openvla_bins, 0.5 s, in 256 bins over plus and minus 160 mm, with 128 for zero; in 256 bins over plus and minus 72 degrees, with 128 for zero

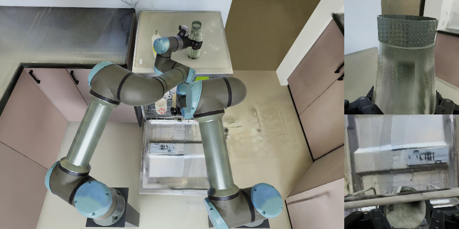R 58 18 1440, -2 52 86, -100 -9 3, 59. L 141 -436 1226, 65 -34 68, 70 62 -35, 80. Camera 305, 2 -51 -86

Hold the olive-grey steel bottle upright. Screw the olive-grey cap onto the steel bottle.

129 116 111 128 127 128 58 129 121 114 128 128 128 114
